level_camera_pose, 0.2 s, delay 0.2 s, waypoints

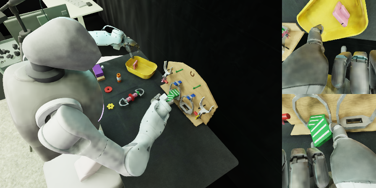R 178 848 648, 68 14 72, 67 -52 -53, 57, tips -56 -63 202, -54 -134 201, -27 -79 96, -7 -82 91, 12 -87 82. L -55 792 1044, 17 98 -9, 42 1 91, 73, tips -60 54 197, -60 141 197, -26 79 97, -7 82 92, 11 86 82. Camera 926, 0 78 63, 100 0 0
R544712412568514572567448447057t500500500i500500500m500500500r500500500l500500500 L486698511517598491542501591073t500500500i500500500m500500500r500500500l500500500

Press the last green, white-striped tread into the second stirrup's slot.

R549712406575518564566467433014 L486698511518598491542501591075t500501500
